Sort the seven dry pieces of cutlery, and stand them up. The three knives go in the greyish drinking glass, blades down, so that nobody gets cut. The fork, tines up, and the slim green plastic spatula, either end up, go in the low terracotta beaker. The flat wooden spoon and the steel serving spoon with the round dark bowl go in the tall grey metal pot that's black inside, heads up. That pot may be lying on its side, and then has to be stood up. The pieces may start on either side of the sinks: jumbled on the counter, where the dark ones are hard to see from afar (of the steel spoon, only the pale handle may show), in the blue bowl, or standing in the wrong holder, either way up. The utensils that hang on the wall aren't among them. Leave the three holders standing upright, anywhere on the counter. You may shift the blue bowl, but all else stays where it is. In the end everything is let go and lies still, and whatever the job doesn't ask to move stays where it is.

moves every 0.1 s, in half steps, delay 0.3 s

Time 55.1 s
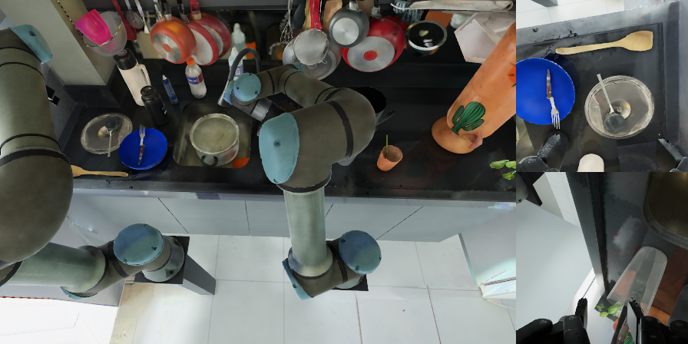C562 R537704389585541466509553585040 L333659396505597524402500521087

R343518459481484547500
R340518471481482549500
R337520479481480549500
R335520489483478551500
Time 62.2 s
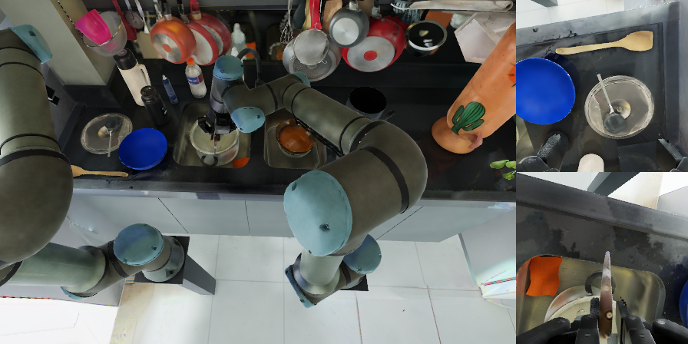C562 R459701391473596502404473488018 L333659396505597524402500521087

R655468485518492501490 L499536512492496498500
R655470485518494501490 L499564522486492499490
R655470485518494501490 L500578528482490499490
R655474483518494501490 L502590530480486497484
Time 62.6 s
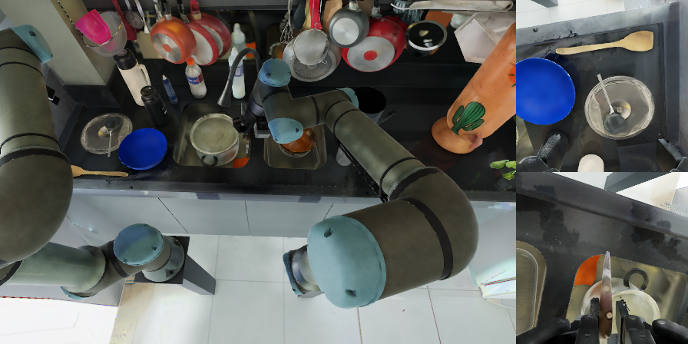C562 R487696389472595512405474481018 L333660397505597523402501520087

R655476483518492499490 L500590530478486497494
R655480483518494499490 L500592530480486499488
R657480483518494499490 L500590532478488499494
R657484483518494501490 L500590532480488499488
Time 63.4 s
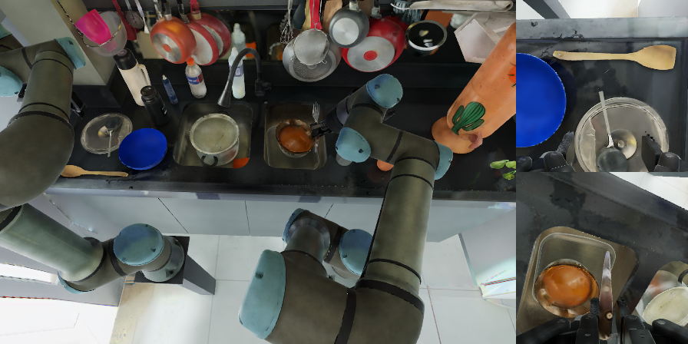C562 R545687383470590531407480468018 L333690407506600499400506505061

R658514491520494501490 L500590532480486501494
R655528506522494501490 L500590530480488503488
R653538514522494503490 L500588530480488503494
R644550528524494503490 L500586530480488503488
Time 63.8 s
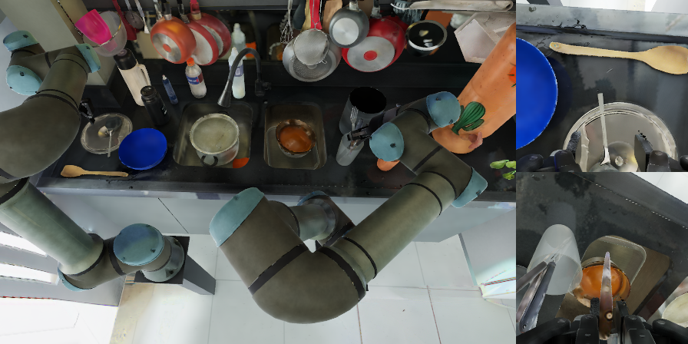C562 R573688380468586540409484462018 L333707412506599487400505496049

R636554535524494503490 L500582530480488503494
R612552538522496501490 L499566522484492503492
R594548537518496501490 L501548516488494503500
R562534529512498501490 L500524508494498500500
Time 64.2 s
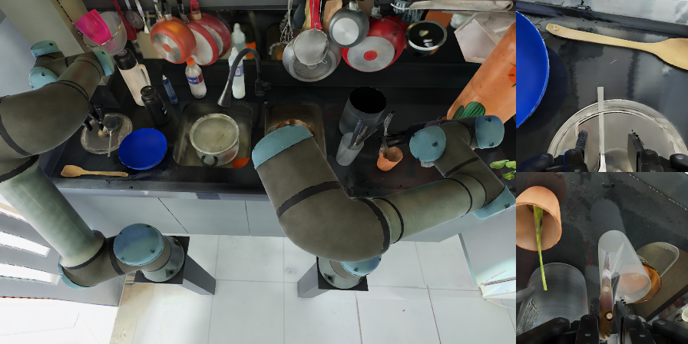C562 R601695383465579551410488457018 L333722418505597475401502487037

R545524522510498501490 L500510504
R521510509
R510504503
hold
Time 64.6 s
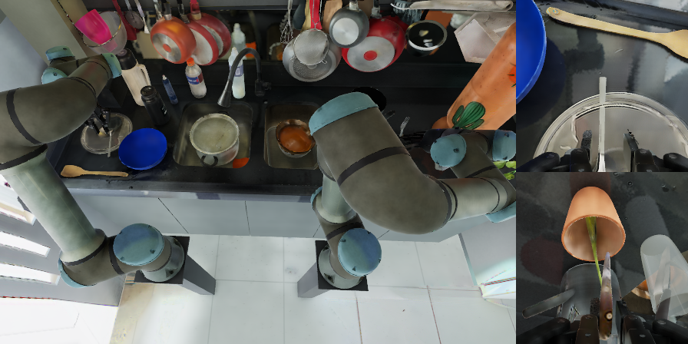C562 R616704389463573558411492454017 L333730420505595468401500484032

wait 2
R496520500502498500490 L500516504
R492540500502496502490 L502530508
R494572492 L503546512
R501584486 L507550514
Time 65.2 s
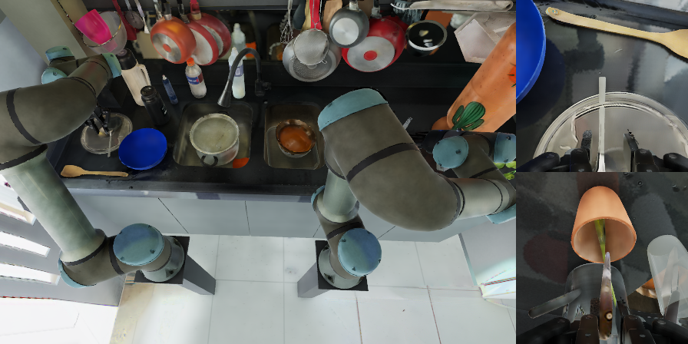C562 R618705390463571560412493454017 L333730420505595468401500484032

R503580488 L505546512
R502564494 L505538512
R500546498 L502522506
R498540498 L502510504
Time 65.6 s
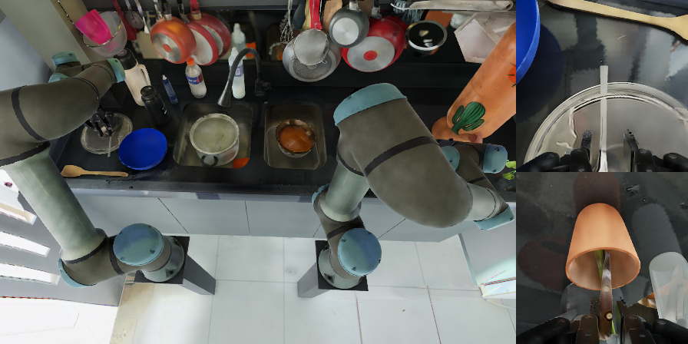C562 R618717389462570560412493452017 L333738422505595468401500484032

R498524498500500500514
R498512498500500500514
R500502498500500500514
R500502500500500500507
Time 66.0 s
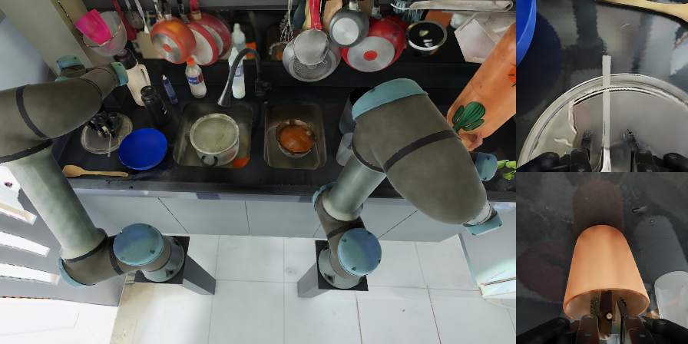C562 R618725388462570560412493452017 L333742423505595468401500484032

hold
hold
hold
hold
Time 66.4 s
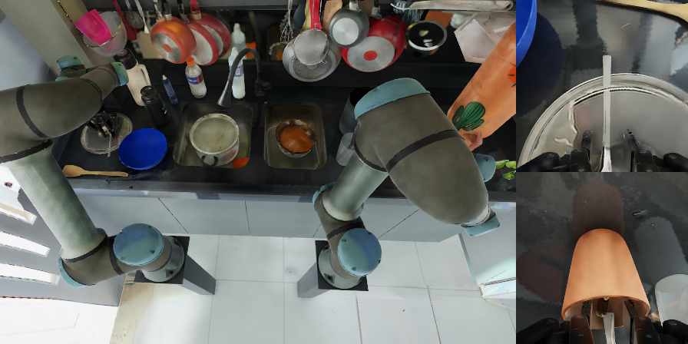C562 R618726388462570560412493452031 L333742424505595468401500484032

hold
hold
hold
hold
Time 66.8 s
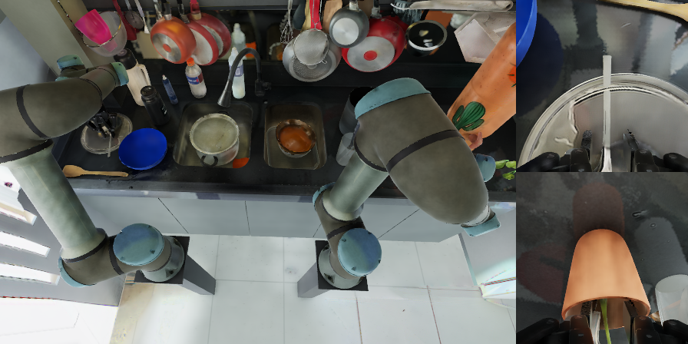C562 R618726388462570560412493452032 L333742424505595468401500484032

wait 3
R507484488
R517468473 L500502502
R532442454 L500508500
R539428444 L500516498
R536406454510502501515 L500512498500502500468
R528394470518504503515 L500508498500502500468
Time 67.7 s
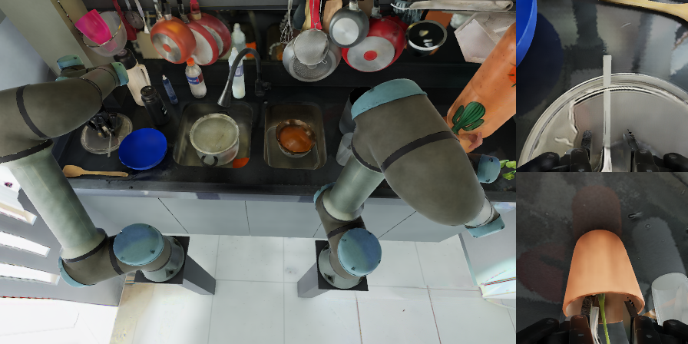C562 R619723385461570560412492452032 L333742424505595468401500484032

R500500500500500500514 L500500500500500500469
R500500500500500500500 L500500500500500500485
R494514502 L504494496498500500490
R510466495508502502500 L502496498500500500490
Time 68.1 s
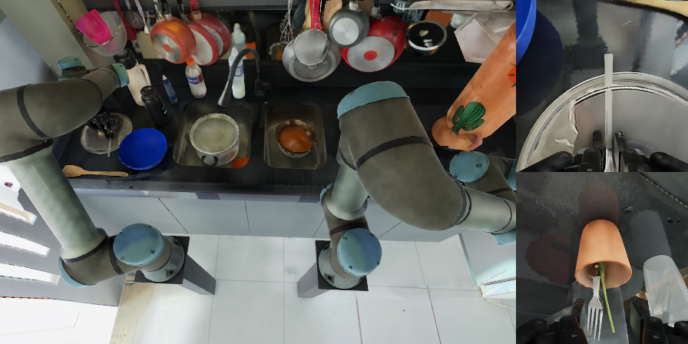C562 R625708378461566564412494453046 L334743424505595469401500484012

L502496498500500500490
hold
hold
hold
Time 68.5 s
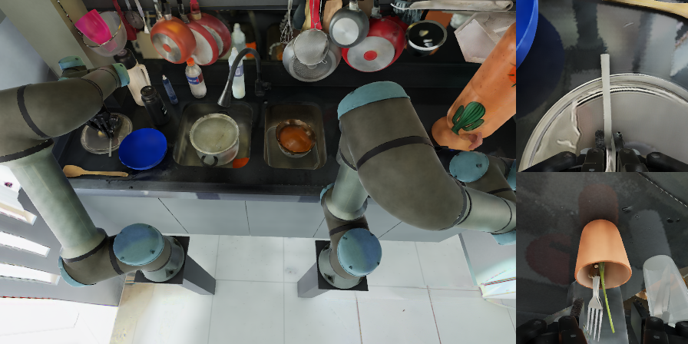C562 R624709378461566564412493453047 L334743423505595468401500484009

R504478498504502500508 L498478496
R506458498508502500508 L498460492
R510422497516504501522 L501436482
R512404499522504503514 L503426474
R514394499524506503526 L510410457
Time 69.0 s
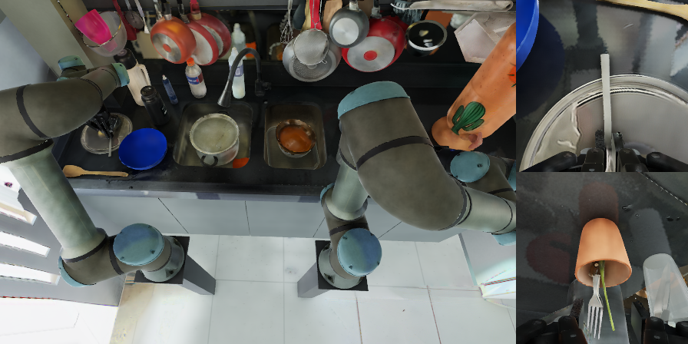C562 R624707378461565565412494453051 L334741423505595468401500484009

R514398499522506503513 L513406445
R512422497516506503518 L540408434502504496490
R508442498512504501506 L560416431504510492490
R504474500506502500505 L605440434507518484490
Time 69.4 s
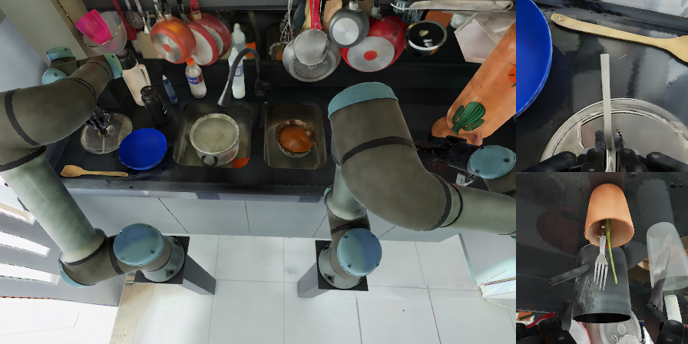C562 R626690378462556574411498455075 L335727417506595468401500484009

R502488500 L629462441509524479490
L651478446513528477490
L651480450515530477490
L654480459515530475490
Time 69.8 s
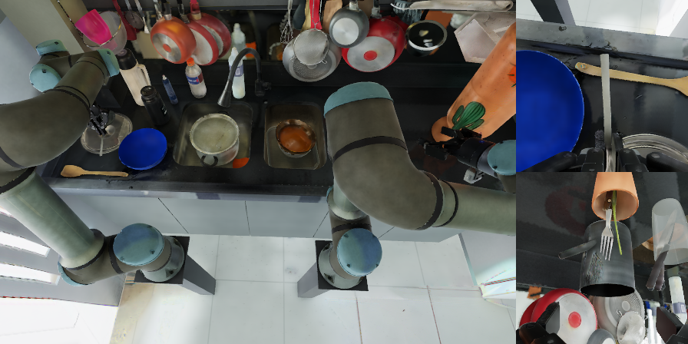C562 R628681378463550578410500457087 L348714405510595470401507491009

L656482467515530475490
L659482475517530475490
L659482477519532477490
L659482483519532477490
